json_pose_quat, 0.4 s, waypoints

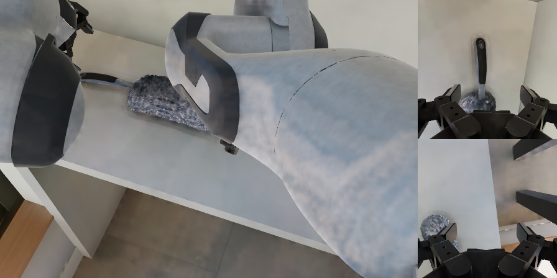R 517 47 247, -9 4 -99, -99 14 10, 84. L 663 458 156, 37 -8 -93, 93 4 37, 85. Camera 92 -40 907, 50 18 -85, 33 -94 0
{"right": {"position": [0.517, 0.047, 0.247], "rotation": [0.022, 0.656, -0.753, -0.045], "gripper": 0.084}, "left": {"position": [0.663, 0.458, 0.156], "rotation": [0.164, 0.684, 0.703, 0.102], "gripper": 0.085}}

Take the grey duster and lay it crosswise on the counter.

{"done": true}
